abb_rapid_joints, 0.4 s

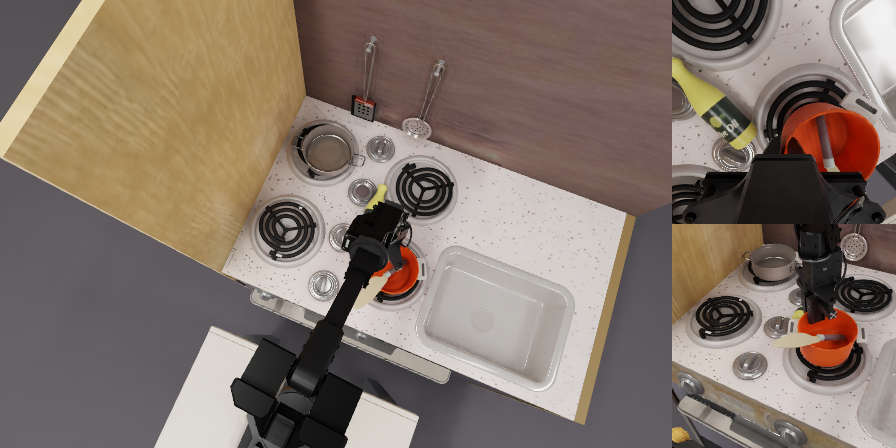R joints -2 12 22 -4 58 36, 303 -22 64, -3 -6 -100, -59 -81 7, 5. Camera 144 -15 772, 23 11 -97, 40 -91 -1
MoveAbsJ [-2.4,11.6,21.7,-3.7,57.9,35.7], vmax, fine, tool0;
g_MoveTo 5.4;

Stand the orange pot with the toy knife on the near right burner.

MoveAbsJ [-2.4,13.3,22.8,-4.6,55.3,36.2], vmax, fine, tool0;
g_MoveTo 27.5;
